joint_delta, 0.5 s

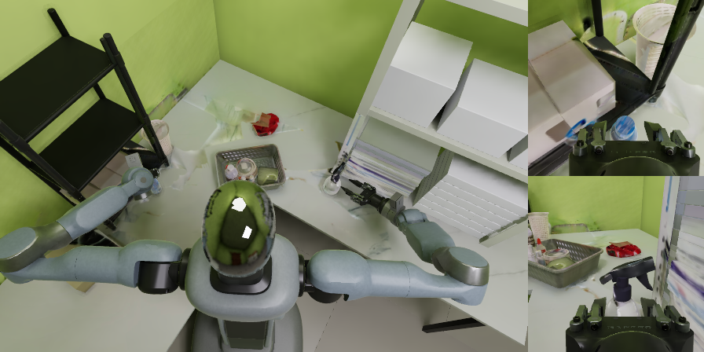R joints 15 1 -88 86 77 31 -38, 459 -384 123, 66 67 -34, 71 -70 0, 49. L joints 37 1 9 -123 -127 14 -58, 443 440 139, 52 25 -81, 42 -91 0, 54. Camera -179 -41 1287, 49 0 -87, 5 -100 2

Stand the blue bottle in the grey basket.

R500500500500500500500499 L500497500506499506502446
